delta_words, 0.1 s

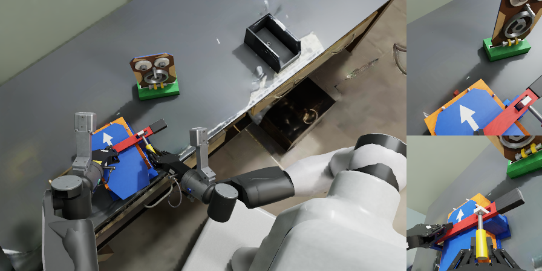R -142 872 242, -74 35 57, 61 70 36, 16. L -267 872 253, 3 78 63, 100 1 -6, 0. Camera 965, 0 95 32, 100 0 0

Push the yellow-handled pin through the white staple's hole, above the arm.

R left 2 away 5 tipaway 0 close 16 L right 3 down 10 near 4 tipnear 1
